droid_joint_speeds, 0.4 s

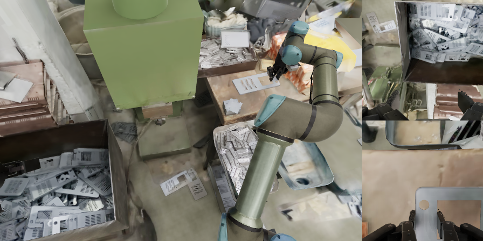R joints 54 -34 42 -98 -90 -37, 757 -688 436, -1 1 -100, -4 100 1, 34. L joints 73 -127 111 -103 -81 -16, 371 369 782, 49 1 -87, -2 100 0, 88. Camera 63 3 1358, 51 -13 -85, -24 -97 0

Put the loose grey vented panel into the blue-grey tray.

[-0.21, -0.61, 0.97, -0.38, 0.01, -1.51, 1.00, 0.00, 0.00, 0.00, 0.00, 0.00, 0.00, 0.00]
